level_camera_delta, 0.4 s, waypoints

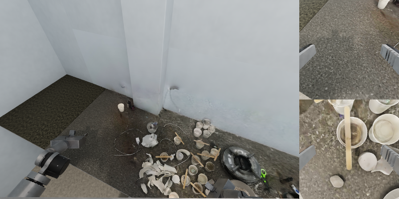R 302 851 145, -23 94 26, 74 0 68, 78. L -444 741 422, -3 67 74, 100 2 3, 77. Base. Camera 956, 0 71 71, 100 0 0

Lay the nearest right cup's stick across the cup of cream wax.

R518528480499496500499 L500500500500500500500
